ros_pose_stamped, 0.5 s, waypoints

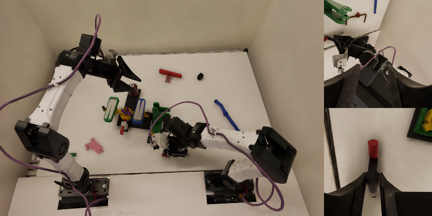R 126 -80 41, -1 48 -88, 100 3 0, 20. L 306 67 322, 15 -79 -60, 32 -53 78, 46. Camera -169 -24 945, 51 -1 -86, -4 -100 -1
right_pose: {position: {x: 0.1263, y: -0.0797, z: 0.0406}, orientation: {x: -0.676, y: -0.695, z: -0.171, w: 0.176}}
right_gripper: {position: 0.0199}
left_pose: {position: {x: 0.3059, y: 0.0667, z: 0.3218}, orientation: {x: 0.876, y: 0.178, z: -0.005, w: 0.448}}
left_gripper: {position: 0.0456}

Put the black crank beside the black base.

right_pose: {position: {x: 0.1274, y: -0.0819, z: 0.0459}, orientation: {x: -0.678, y: -0.693, z: -0.175, w: 0.174}}
right_gripper: {position: 0.0351}
left_pose: {position: {x: 0.3059, y: 0.0669, z: 0.3219}, orientation: {x: 0.876, y: 0.178, z: -0.005, w: 0.448}}
left_gripper: {position: 0.0462}
